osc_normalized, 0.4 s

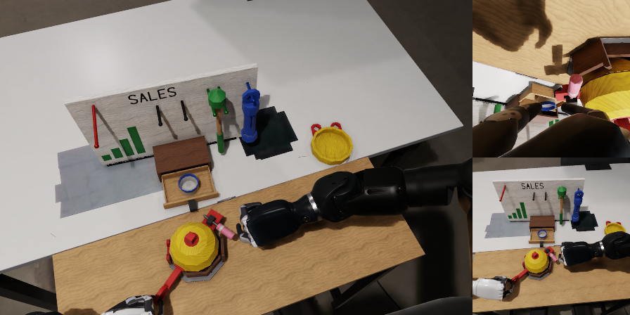R 418 -15 97, 45 38 -81, -58 81 5, 20, tips -31 87 169, -32 132 176, -32 98 117, -52 101 114, -69 103 109. L 319 189 54, 61 -59 -54, -69 -72 1, 7, tips -7 95 171, -7 128 182, 6 98 122, 25 101 123, 44 103 122. Camera 141 72 862, 48 -13 -87, -25 -97 0

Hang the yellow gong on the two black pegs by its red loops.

[0.046, -0.051, 0.013, 0.027, 0.035, -0.108, 0.46, 0.000, 0.000, 0.000, 0.000, 0.000, 0.000, 0.000, 0.000, 0.000, 0.000, 0.000, 0.000, 0.000, 0.000, 0.000, 0.007, -0.006, 0.055, 0.072, 0.065, 0.001, 1.00, 0.000, 0.000, 0.000, 0.000, 0.000, 0.000, 0.000, 0.000, 0.000, 0.000, 0.000, 0.000, 0.000, 0.000, 0.000]
